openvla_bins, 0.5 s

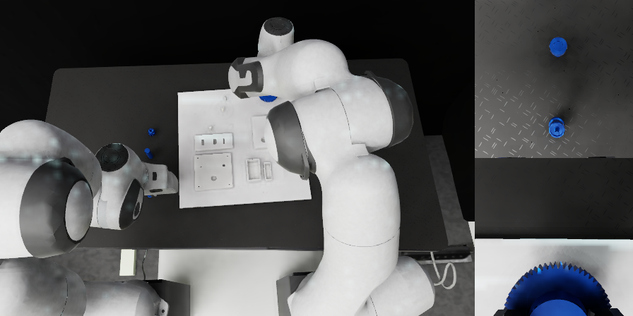R 97 -213 1144, 0 37 93, 100 -8 3, 33. L -258 99 1031, 1 36 93, 100 -7 2, 33. Camera 1057, -1 -35 -94

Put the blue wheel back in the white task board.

128 128 128 128 128 128 0 128 128 128 128 128 128 109
